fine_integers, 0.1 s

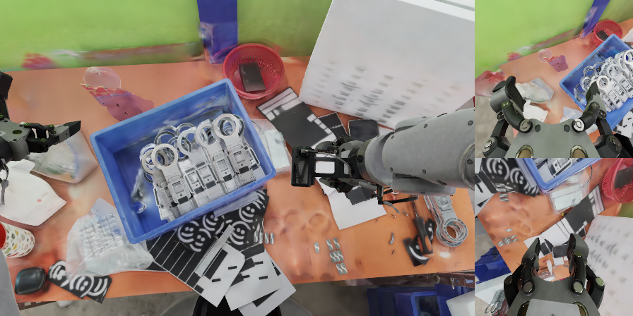R 396 -165 181, 22 32 -92, 98 -4 21, 54. L 457 356 292, 78 -20 -60, -26 -96 -3, 121. Camera 198 13 851, 30 0 -95, 1 -100 0
39583,-16536,18099,-21368,-21200,-5907,5392,45651,35614,29218,26974,-3798,13640,12060

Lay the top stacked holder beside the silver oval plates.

39188,-21911,17447,-18476,-24131,-5273,5412,45651,35614,29218,26974,-3798,13639,12060
